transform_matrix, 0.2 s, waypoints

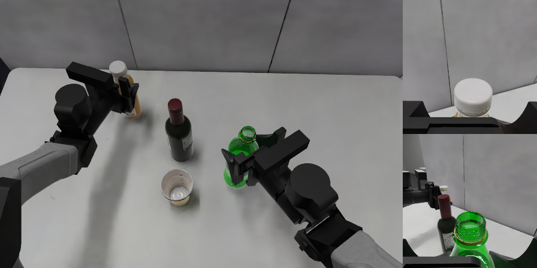R 340 -70 191, 82 57 -11, 57 -82 0, 60. L 535 199 132, 93 -33 -13, -34 -94 0, 49. Camera 50 -7 796, 46 2 -89, 3 -100 -1
right matrix: 0.086 0.572 0.816 0.340 0.064 -0.820 0.569 -0.070 0.994 0.004 -0.107 0.191; gripper: 0.060
left matrix: 0.126 -0.336 0.933 0.535 -0.041 -0.942 -0.334 0.199 0.991 0.004 -0.132 0.132; gripper: 0.049

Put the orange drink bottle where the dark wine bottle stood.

right gripper: 0.056
left matrix: 0.120 -0.112 0.986 0.528 -0.010 -0.994 -0.112 0.264 0.993 0.004 -0.120 0.140; gripper: 0.038
